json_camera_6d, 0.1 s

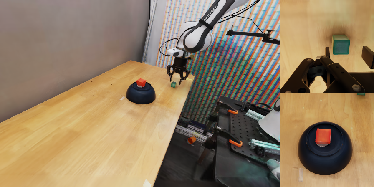R 228 -77 870, -10 86 50, 84 34 -42, 59. Camera 406, 9 -85 -52
{"arm": {"position": [0.228, -0.077, 0.870], "rotation": [0.533, -0.382, 0.755, 0.840, 0.344, -0.419], "gripper": 0.059}}

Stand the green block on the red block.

{"arm": {"position": [0.224, -0.064, 0.888], "rotation": [0.529, -0.398, 0.750, 0.844, 0.338, -0.416], "gripper": 0.060}}
